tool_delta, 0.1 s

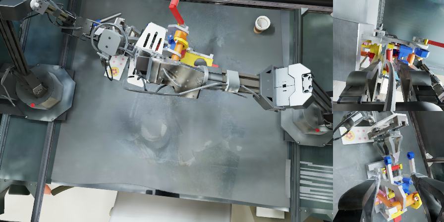R -60 667 300, -21 79 57, 40 -46 79, 48. L -54 806 377, 95 1 -30, 7 -98 19, 24. Camera 919, 1 98 19, 100 -1 0

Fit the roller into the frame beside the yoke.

R500500500500500500501 L497502509500499501501
